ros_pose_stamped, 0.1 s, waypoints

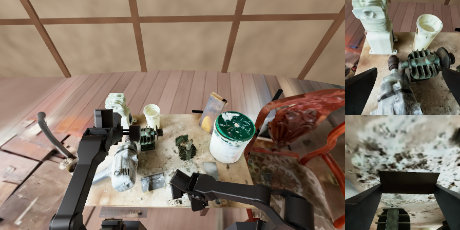R 207 -17 43, 43 6 -90, -19 98 -2, 65. L 356 282 274, 74 0 -67, 1 -100 1, 86. Camera -69 48 829, 68 2 -73, 1 -100 -2
right_pose: {position: {x: 0.2073, y: -0.0172, z: 0.0434}, orientation: {x: -0.096, y: 0.971, z: 0.010, w: 0.221}}
right_gripper: {position: 0.0653}
left_pose: {position: {x: 0.3562, y: 0.2820, z: 0.2742}, orientation: {x: 0.913, y: 0.006, z: 0.408, w: 0.004}}
left_gripper: {position: 0.0860}

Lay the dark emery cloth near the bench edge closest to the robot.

right_pose: {position: {x: 0.1958, y: -0.0189, z: 0.0391}, orientation: {x: -0.100, y: 0.970, z: 0.011, w: 0.221}}
right_gripper: {position: 0.0555}
left_pose: {position: {x: 0.3562, y: 0.2819, z: 0.2744}, orientation: {x: 0.913, y: 0.006, z: 0.408, w: 0.004}}
